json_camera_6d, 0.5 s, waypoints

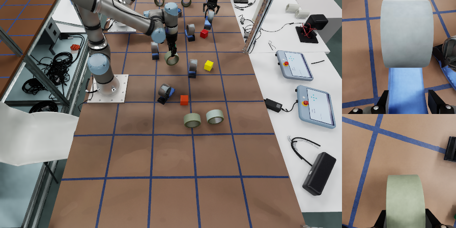R 5 -427 1252, 1 51 86, -32 -82 48, 49. L 309 -786 1459, -16 87 46, -98 -19 3, 54. Camera 989, -1 -50 -86
{"right": {"position": [0.005, -0.427, 1.252], "rotation": [-0.949, 0.277, -0.153, -0.316, -0.817, 0.482], "gripper": 0.049}, "left": {"position": [0.309, -0.786, 1.459], "rotation": [-0.110, 0.449, -0.886, -0.981, -0.190, 0.026], "gripper": 0.054}}

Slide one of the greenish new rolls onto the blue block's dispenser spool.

{"right": {"position": [0.106, -0.537, 1.274], "rotation": [-0.797, 0.583, -0.159, -0.601, -0.740, 0.303], "gripper": 0.009}, "left": {"position": [0.309, -0.786, 1.459], "rotation": [-0.111, 0.449, -0.886, -0.981, -0.191, 0.026], "gripper": 0.014}}
